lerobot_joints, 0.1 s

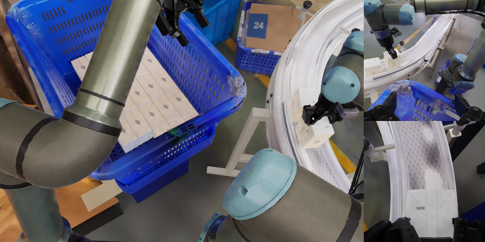R joints 55 -86 101 -95 -99 -40, 432 -416 207, -23 -2 -97, -12 99 1, 52. L joints 70 -67 42 -46 -136 -74, 502 -10 512, -46 -61 -65, -85 50 14, 87. Camera 13 4 987, 48 2 -88, 4 -100 0
{"right_j1.pos": 55.3, "right_j2.pos": -85.6, "right_j3.pos": 100.8, "right_j4.pos": -95.4, "right_j5.pos": -99.2, "right_j6.pos": -40.1, "right_grip.pos": 59, "left_j1.pos": 70.5, "left_j2.pos": -66.9, "left_j3.pos": 42.2, "left_j4.pos": -46.0, "left_j5.pos": -136.5, "left_j6.pos": -73.9, "left_grip.pos": 99}

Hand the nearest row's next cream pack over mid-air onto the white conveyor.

{"right_j1.pos": 55.4, "right_j2.pos": -85.3, "right_j3.pos": 101.6, "right_j4.pos": -96.4, "right_j5.pos": -99.2, "right_j6.pos": -40.1, "right_grip.pos": 40, "left_j1.pos": 70.5, "left_j2.pos": -66.9, "left_j3.pos": 42.2, "left_j4.pos": -46.0, "left_j5.pos": -136.5, "left_j6.pos": -73.9, "left_grip.pos": 100}
